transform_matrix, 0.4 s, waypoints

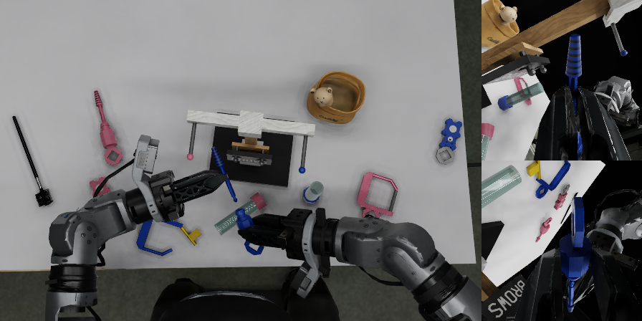R 179 -13 126, 15 88 -45, -52 46 72, 22. L 247 28 155, 31 -95 7, -42 -7 91, 5. Camera 109 0 1028, 18 0 -98, -1 -100 0
right matrix: -0.841 -0.519 0.154 0.179 -0.119 0.456 0.882 -0.013 -0.528 0.723 -0.445 0.126; gripper: 0.022
left matrix: 0.854 -0.416 0.312 0.247 0.314 -0.067 -0.947 0.028 0.415 0.907 0.074 0.155; gripper: 0.005

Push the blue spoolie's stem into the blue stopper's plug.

right matrix: -0.841 -0.518 0.156 0.179 -0.117 0.456 0.882 -0.013 -0.528 0.724 -0.444 0.126; gripper: 0.000
left matrix: 0.854 -0.416 0.312 0.241 0.313 -0.066 -0.947 0.026 0.414 0.907 0.074 0.151; gripper: 0.000
